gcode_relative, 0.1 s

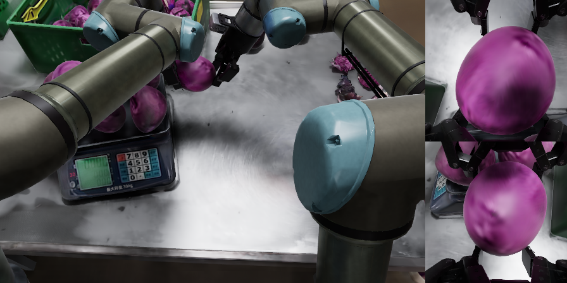R 645 65 209, -8 47 -88, 99 14 -1, 54. L 637 168 210, 4 -19 -98, -98 -18 0, 81. Camera -6 15 859, 55 6 -83, 6 -100 -3

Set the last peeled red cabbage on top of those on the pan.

T1 G91 G1 X-1.2 Y4.2 Z3.7 A0.0 B0.0 C0.0 S53.8
T2 G91 G1 X-1.2 Y4.0 Z3.7 A0.0 B0.0 C0.0 S80.2
